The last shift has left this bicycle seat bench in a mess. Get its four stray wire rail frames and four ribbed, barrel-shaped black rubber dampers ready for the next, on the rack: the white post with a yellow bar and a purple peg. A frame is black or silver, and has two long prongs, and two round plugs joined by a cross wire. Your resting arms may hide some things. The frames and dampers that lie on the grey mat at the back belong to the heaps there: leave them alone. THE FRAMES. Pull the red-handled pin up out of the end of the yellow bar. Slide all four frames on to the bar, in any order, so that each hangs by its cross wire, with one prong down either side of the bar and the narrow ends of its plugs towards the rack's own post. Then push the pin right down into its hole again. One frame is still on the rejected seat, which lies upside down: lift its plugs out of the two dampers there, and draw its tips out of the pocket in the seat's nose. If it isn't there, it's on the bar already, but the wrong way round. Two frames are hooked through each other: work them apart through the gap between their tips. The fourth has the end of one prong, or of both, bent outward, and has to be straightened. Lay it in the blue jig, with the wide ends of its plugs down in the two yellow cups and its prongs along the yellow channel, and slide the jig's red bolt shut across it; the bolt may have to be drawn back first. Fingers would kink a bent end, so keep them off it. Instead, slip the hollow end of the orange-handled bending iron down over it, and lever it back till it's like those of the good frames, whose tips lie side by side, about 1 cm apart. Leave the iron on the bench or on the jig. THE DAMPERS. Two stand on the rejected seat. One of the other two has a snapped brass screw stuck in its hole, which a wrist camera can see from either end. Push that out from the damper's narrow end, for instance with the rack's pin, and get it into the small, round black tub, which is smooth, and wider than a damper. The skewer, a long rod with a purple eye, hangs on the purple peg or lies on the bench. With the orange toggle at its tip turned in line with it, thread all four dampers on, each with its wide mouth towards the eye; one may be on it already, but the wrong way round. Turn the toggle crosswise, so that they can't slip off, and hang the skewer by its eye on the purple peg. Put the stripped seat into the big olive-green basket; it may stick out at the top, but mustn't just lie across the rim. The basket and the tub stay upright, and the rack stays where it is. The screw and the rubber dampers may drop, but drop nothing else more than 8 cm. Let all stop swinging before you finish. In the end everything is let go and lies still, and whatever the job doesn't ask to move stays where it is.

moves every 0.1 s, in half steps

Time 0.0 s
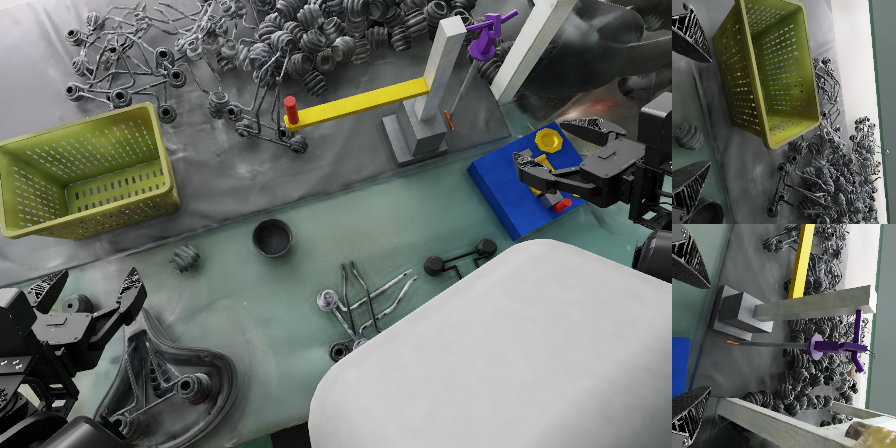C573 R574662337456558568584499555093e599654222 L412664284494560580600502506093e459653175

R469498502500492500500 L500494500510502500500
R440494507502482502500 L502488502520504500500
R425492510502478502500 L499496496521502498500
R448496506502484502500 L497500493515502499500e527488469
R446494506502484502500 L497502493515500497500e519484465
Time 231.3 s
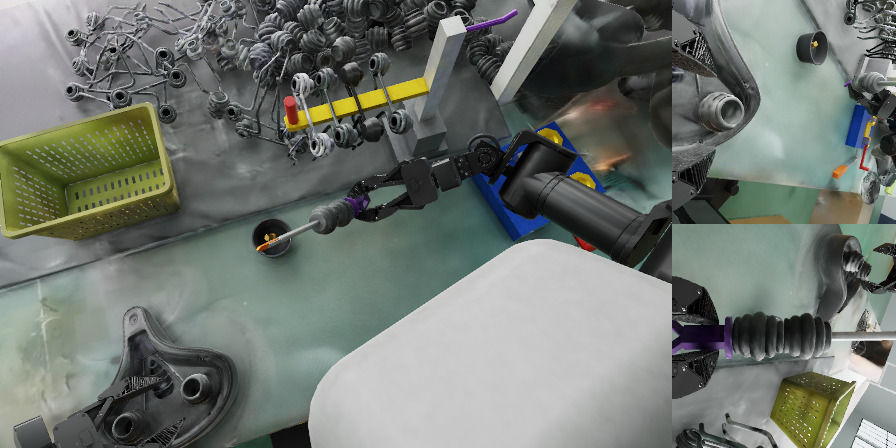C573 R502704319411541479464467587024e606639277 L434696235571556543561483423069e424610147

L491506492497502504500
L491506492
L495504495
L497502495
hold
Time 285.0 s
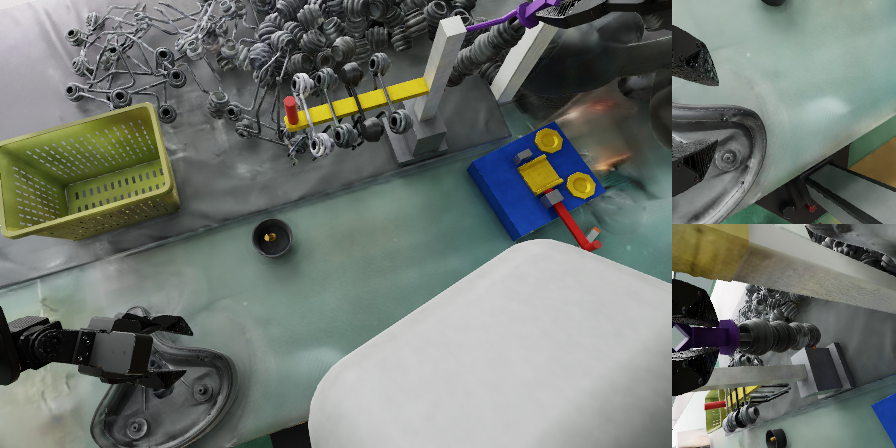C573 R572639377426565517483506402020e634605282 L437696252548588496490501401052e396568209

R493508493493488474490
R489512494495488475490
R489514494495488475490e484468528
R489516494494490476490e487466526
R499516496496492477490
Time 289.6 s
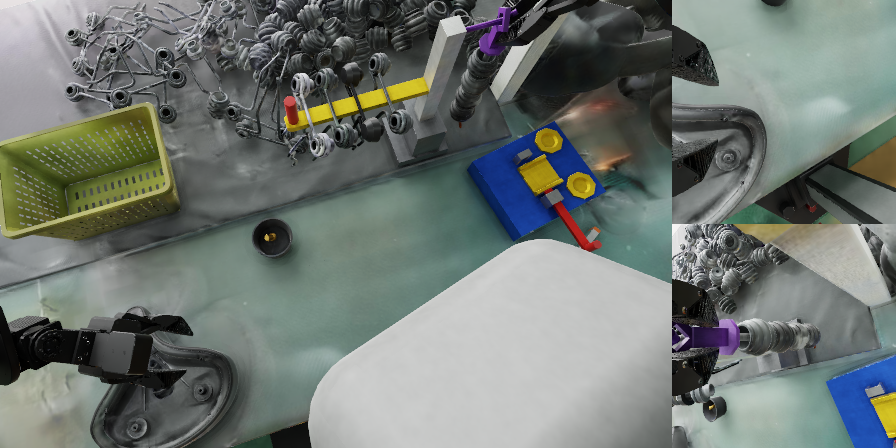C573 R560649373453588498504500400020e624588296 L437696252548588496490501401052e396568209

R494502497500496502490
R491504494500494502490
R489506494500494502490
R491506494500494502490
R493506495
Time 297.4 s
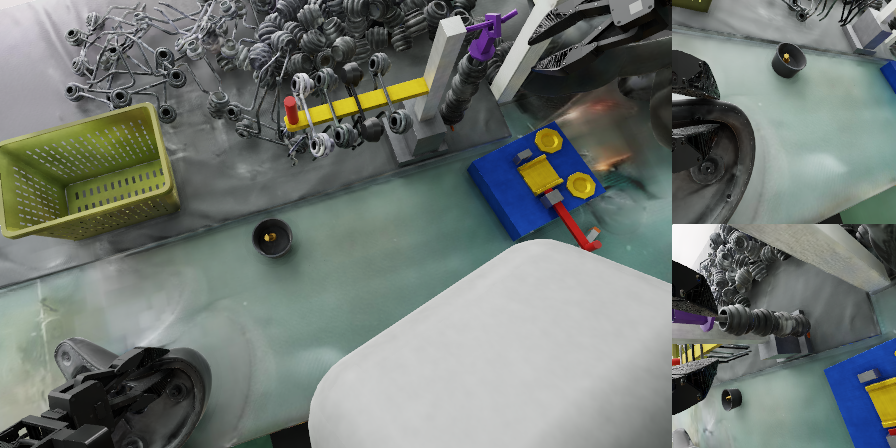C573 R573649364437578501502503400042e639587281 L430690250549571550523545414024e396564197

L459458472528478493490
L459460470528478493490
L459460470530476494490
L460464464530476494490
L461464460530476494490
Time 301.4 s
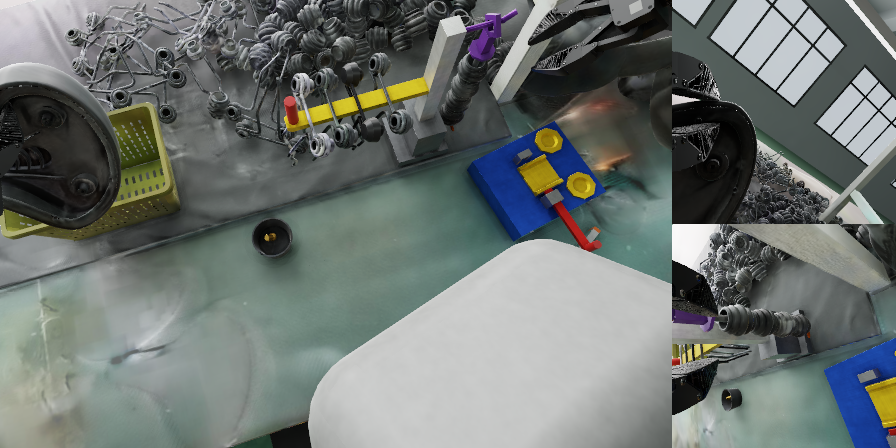C573 R573649364437578501502503400042e639587281 L396618327510505599563577489022e397562199

L494482554506500499490
L491484545
L494488544
L494488540
L498488532
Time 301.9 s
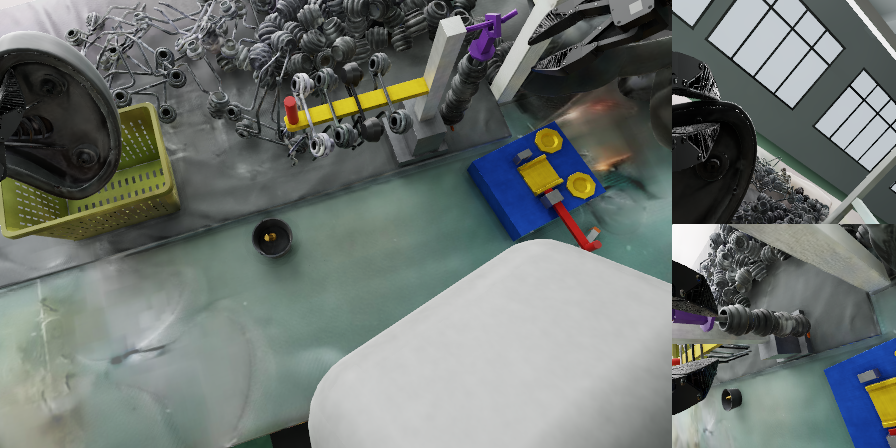C573 R573649364437578501502503400042e639587281 L394618337510504599564577491022e395568205

L499488528e499508516
L498488522e500508512
L495486517
L497488516
L501486516
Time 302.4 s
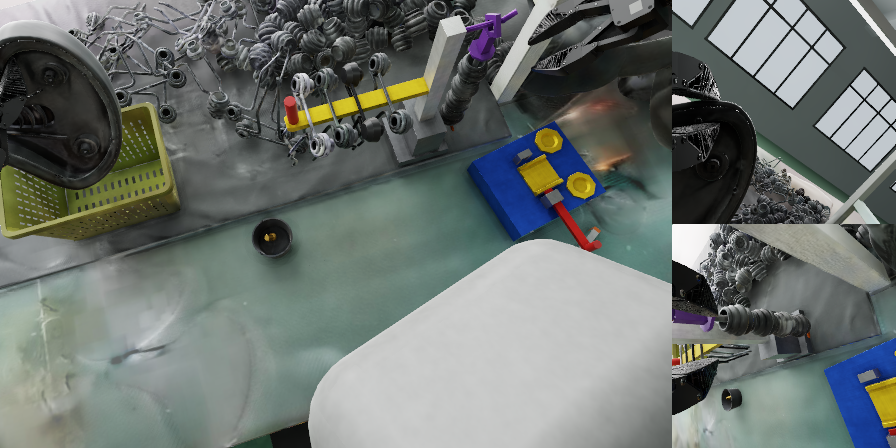C573 R573649364437578501502503400042e639587281 L394618341510504599563577490022e395569208

L499486516
L497486516
L498486512
L500486508
L501486506
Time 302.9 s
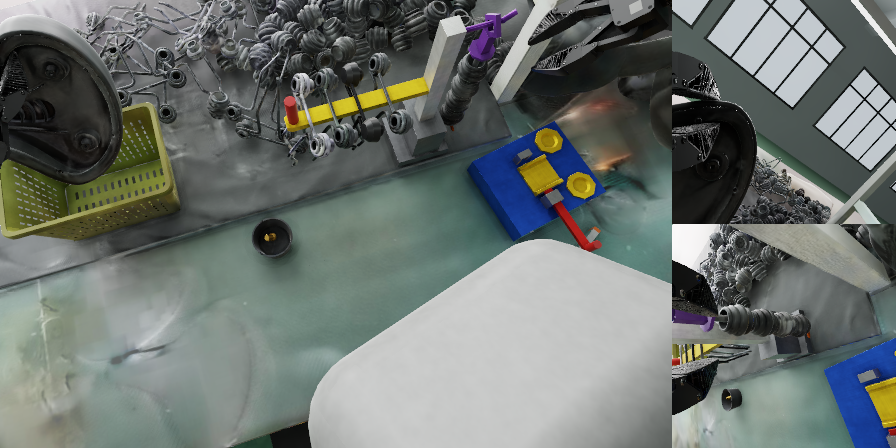C573 R573649364437578501502503400042e639587281 L394618343510504599563577490022e396568211

L499486504
L497486504
L497486504
L497486504
L499486504
L499486504
L499488504
L499490504
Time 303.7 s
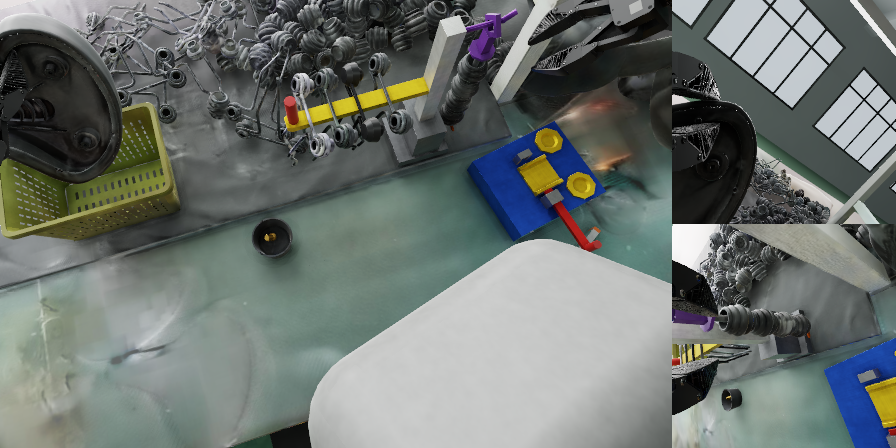C573 R573649364437578501502503400042e639587281 L394617344510504599563577491022e396568211

L499490504
L500494502
L500494500
L500494500
L500496500
L498498500
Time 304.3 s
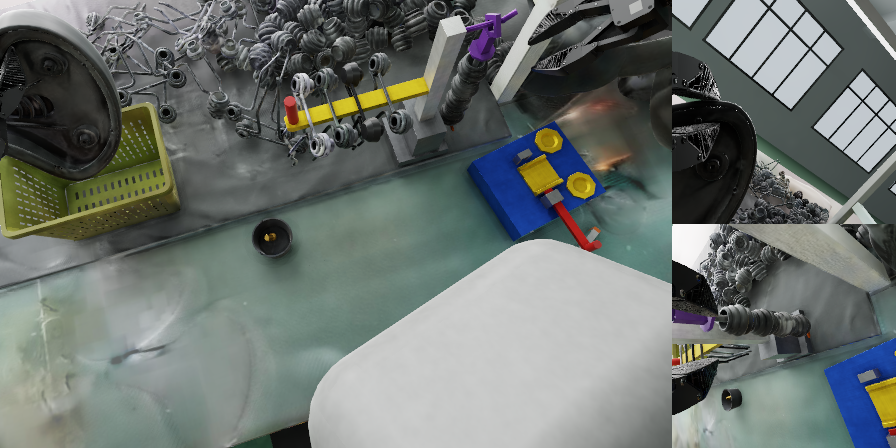C573 R573649364437578501502503400042e639587281 L394617344510503599563577491022e396569211

hold
L503528496498510508490
L505558493497520516490
L501558494495516513490
L498556498496510509490
L504560499498512510490
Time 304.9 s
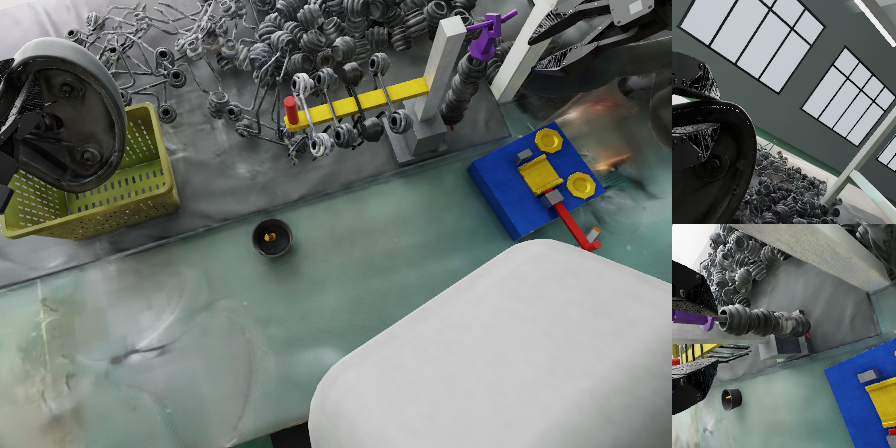C573 R573649364437578501502503400042e639587281 L395629343522507597554582482022e396574218

L502558498498508508490
L498560502
L499564504
L502550502e505538517
L500548500e506538513
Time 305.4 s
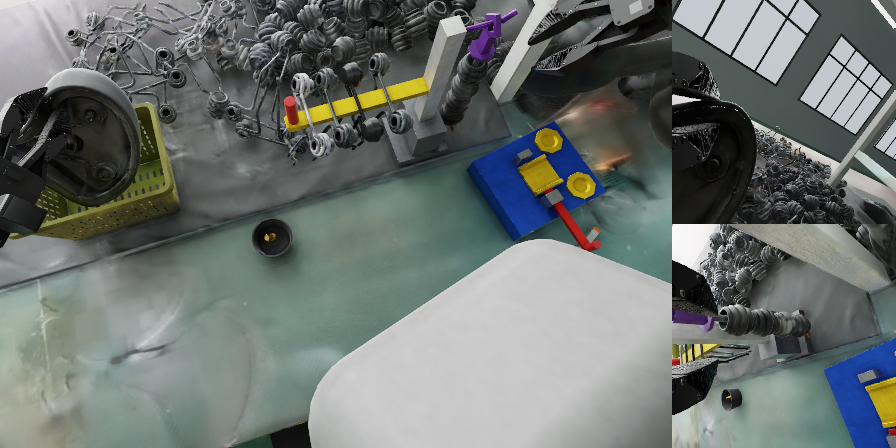C573 R573649364437578501502503400042e639587281 L396643343525508597551583480022e398583226

L495544503
L500550502
L502528502
L500520502
L497520504
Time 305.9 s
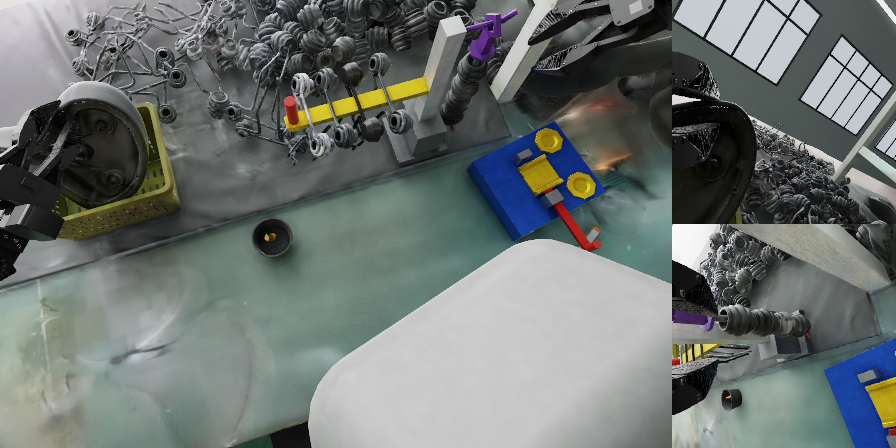C573 R573649364437578501502503400042e639587281 L395652343525508597551583480022e400591230

L498524502
L498516502
L498512502
L497510504
L497508504
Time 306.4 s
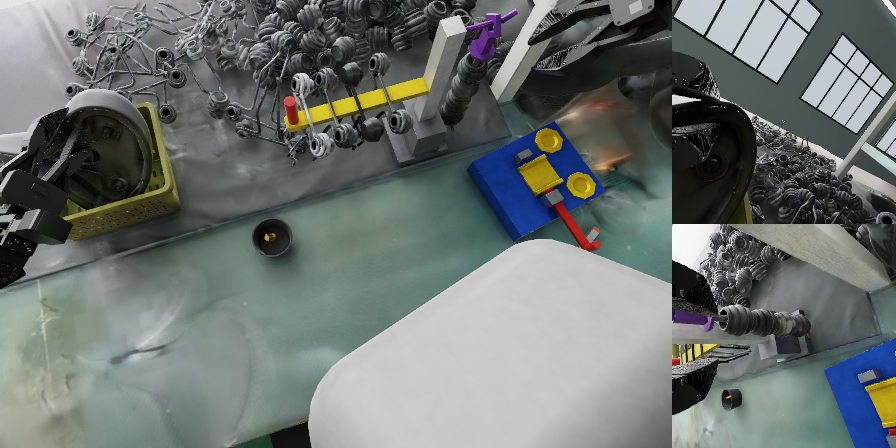C573 R573649364437578501502503400042e639587281 L395657343525508597551583480022e401595232

L500508502
L500508502
L498506502
hold
L498496502
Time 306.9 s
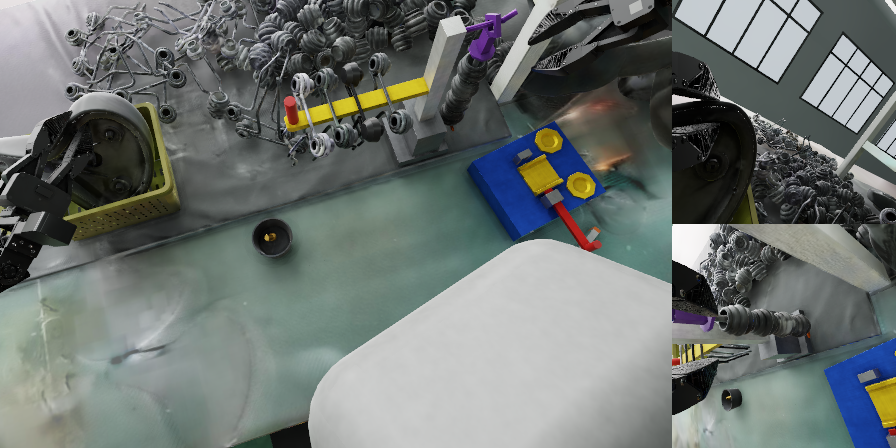C573 R573649364437578501502503400042e639587281 L395659343525508597551583480022e402597233

L500496502
L500496502
L497496504
L498496502
L498496502
L500496502
L500496502
L498496502
L498496502
L498496502
L498496502
L498496502
L498496502
L498496502
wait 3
L500504502
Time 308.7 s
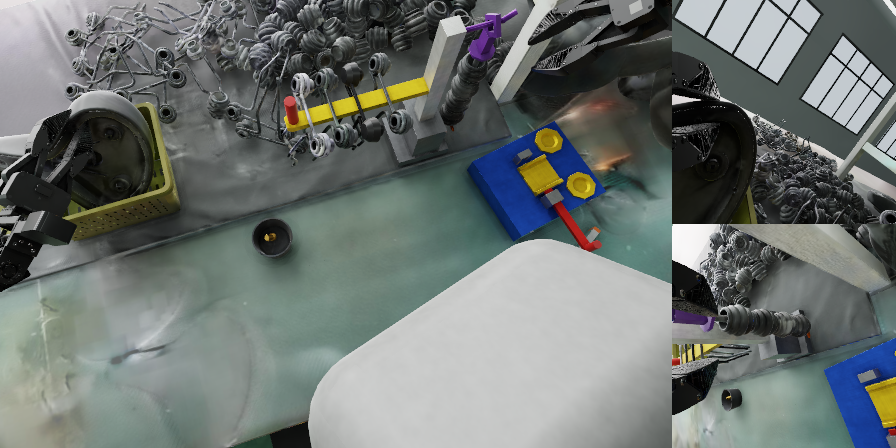C573 R573649364437578501502503400042e639587281 L395659343524508597551583481022e402598233

L500508502
L502516498
L502512498
L500510500
L500512500
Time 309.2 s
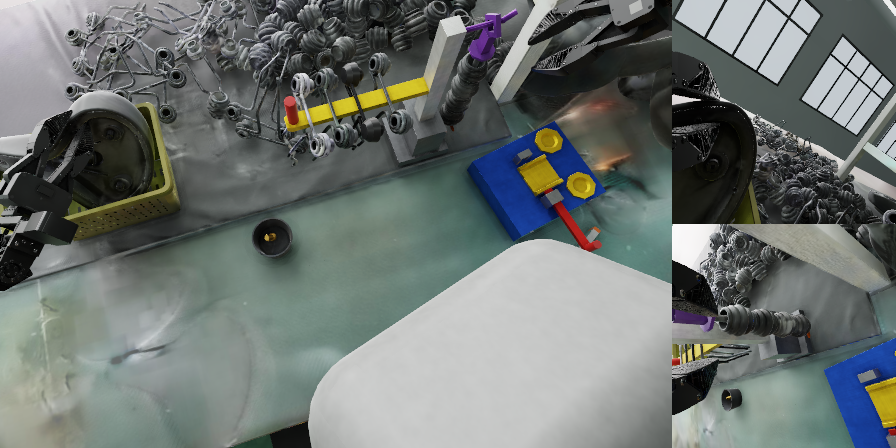C573 R573649364437578501502503400042e639587281 L395660344524507597551584481022e403600233

L502518498
L502512498
L502510500
L500512500
L502516500
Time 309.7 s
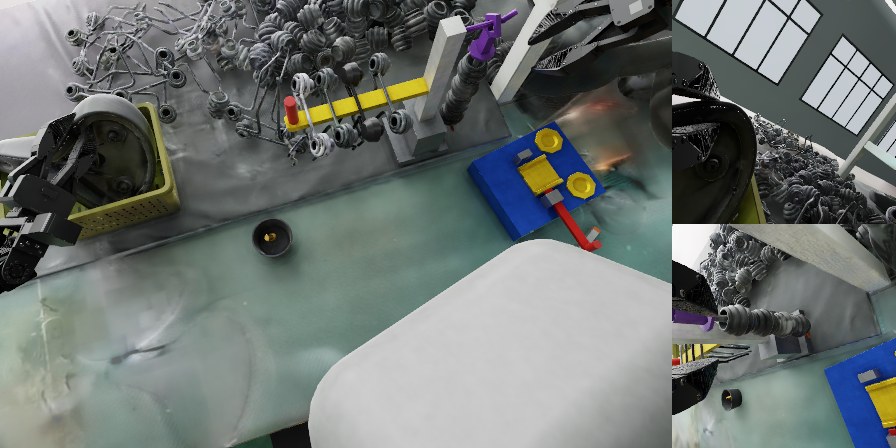C573 R573649364437578501502503400042e639587281 L395662344524507597552584481022e404603234

L500514498
L502516498
L502520498
L505524497
L500500500500500500490
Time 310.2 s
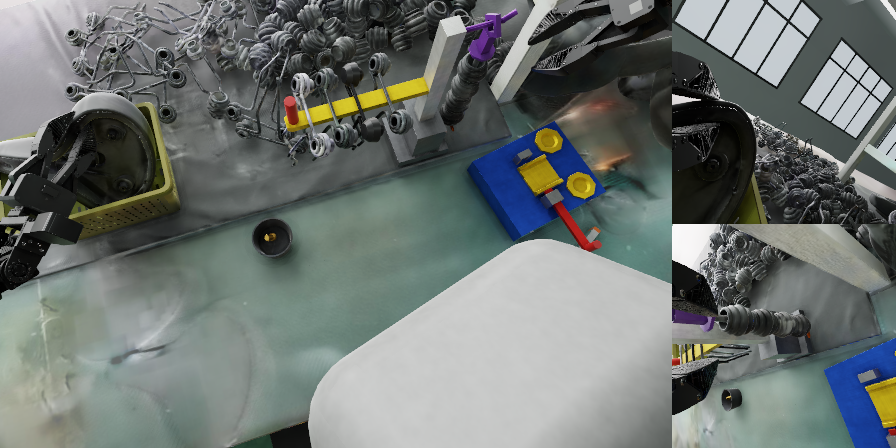C573 R573649364437578501502503400042e639587281 L394663345524505597552584483022e405605235

L500500500
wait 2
L500504498
L500504498
L500504498
L500504498
L502504498500500500539
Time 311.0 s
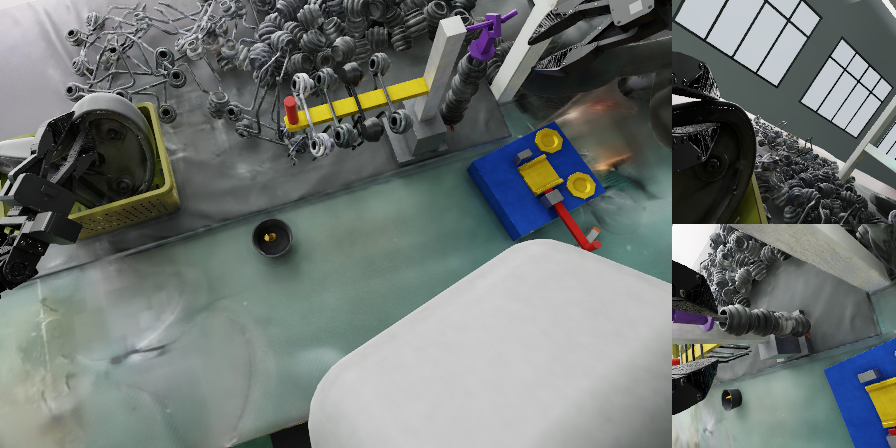C573 R573649364437578501502503400042e639587281 L394662345524506597552584482023e405605235

L502502500500500500539
L502504498500500500534
L502508498498500500517
L503510496498502502505
L503510496
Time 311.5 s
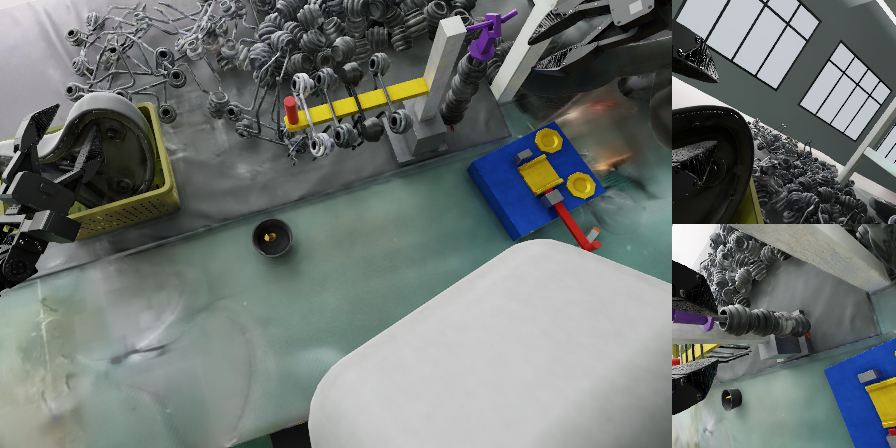C573 R573649364437578501502503400042e639587281 L394661345524504597552584484059e405605235

L503512496
L505512495
L498510469
L491508443
L482504433
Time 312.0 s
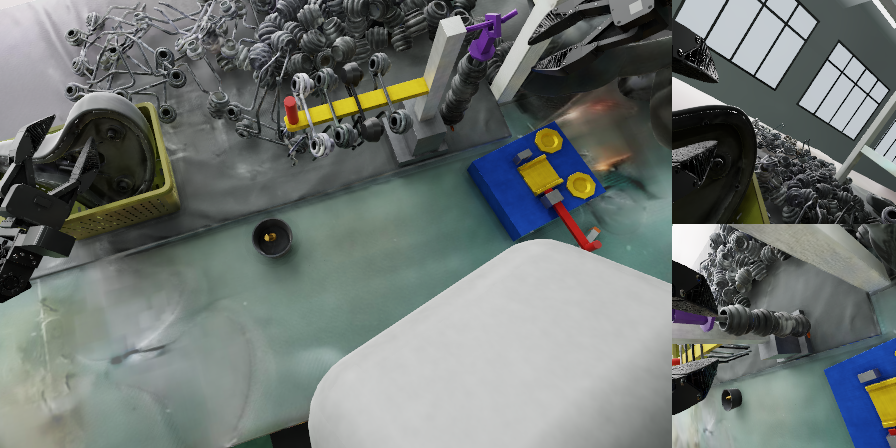C573 R573649364437578501502503400042e639587281 L393661339524504597552584483059e403603232

L487500442
L489498453
L493504472
L496504477
L499504473
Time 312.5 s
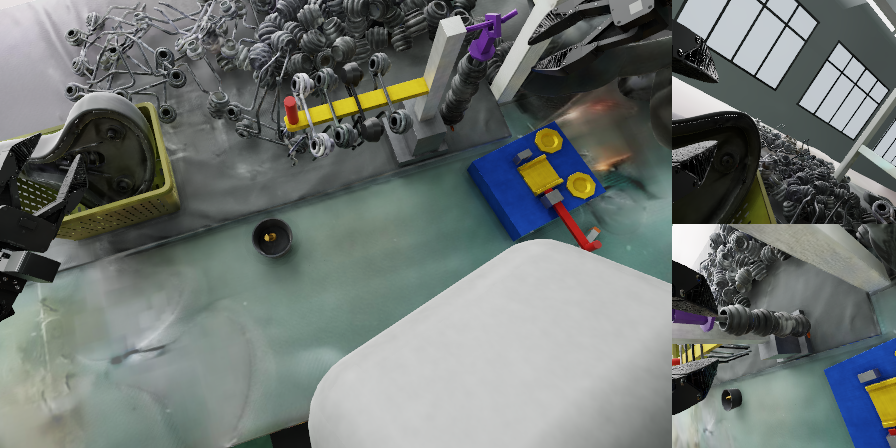C573 R573649364437578501502503400042e639587281 L391659331524504597552584483059e399597226

L493504472
L496504477
L498504481
L497506483
L499508484
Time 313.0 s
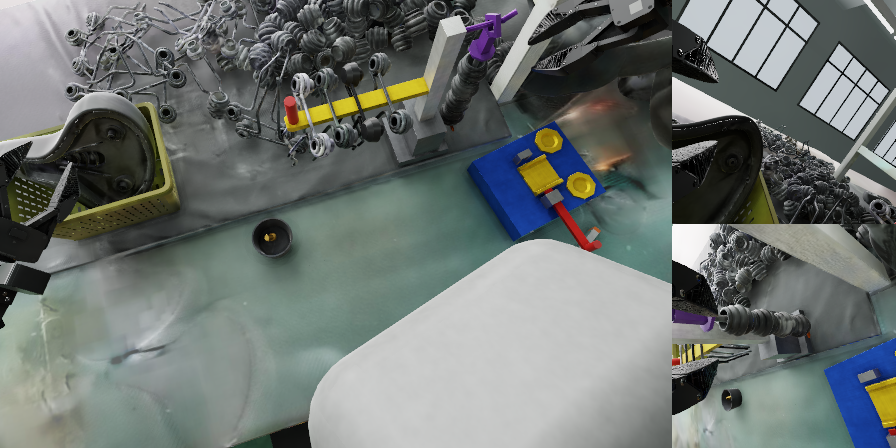C573 R573649364437578501502503400042e639587281 L389657327524504597552584483059e398595223

L501508482
L500506482
L499508485
L500510492
L504512493
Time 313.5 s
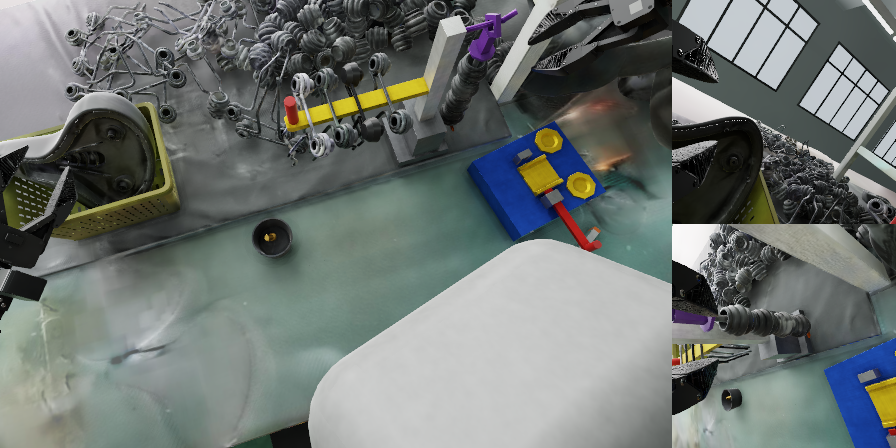C573 R573649364437578501502503400042e639587281 L389656325524504597552584484059e397594222

L504512493
L503512494
L501510494
L501510494
L501512494
L502512492
L502512492
L501512494
L503512494
L503512494
L504514493
L503512494
L503512494
L503512494
L503512494
L503512494
L503510494
L503508496
L500504498
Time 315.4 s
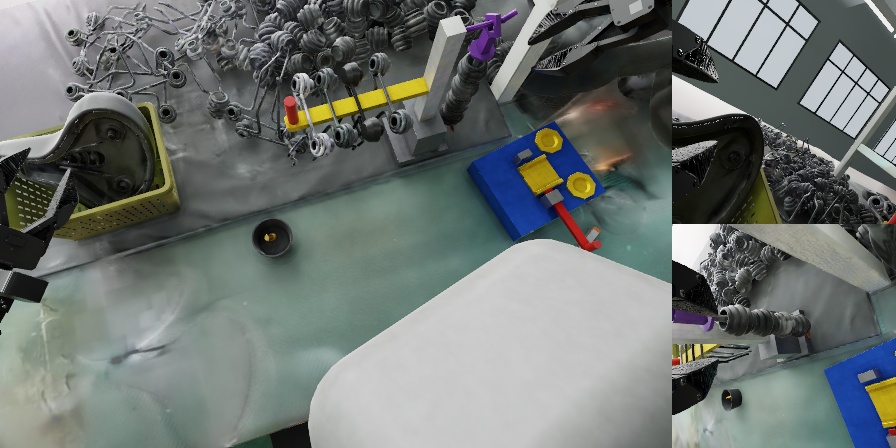C573 R573649364437578501502503400042e639587281 L389657324524505597552584483059e397594221

L500504498
L500504498
hold
hold
hold
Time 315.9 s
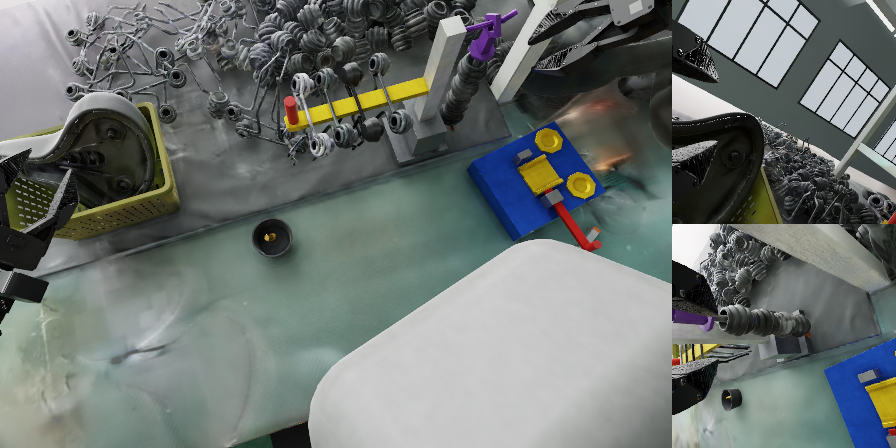C573 R573649364437578501502503400042e639587281 L389658324524506597552584482059e397594221

hold
hold
hold
hold
hold
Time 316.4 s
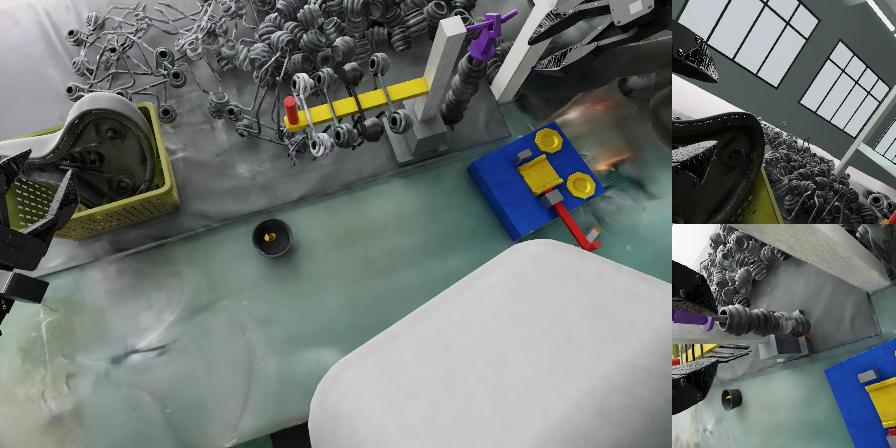C573 R573649364437578501502503400042e639587281 L389658324524506597552584482059e397594221

done
